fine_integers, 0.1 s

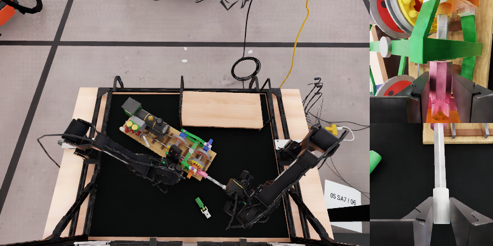R -158 -163 62, 34 53 -77, 85 -52 2, 15. L -34 44 61, 46 -57 -69, -60 37 -71, 20. Camera -297 6 1043, 41 1 -91, 1 -100 -1
-15834,-16285,6238,-23502,-13246,-8521,1469,-3449,4367,6084,-12077,24533,-11506,1975

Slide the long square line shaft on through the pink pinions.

-15463,-15769,6236,-23534,-13276,-8568,0,-3447,4363,6079,-12078,24532,-11504,680
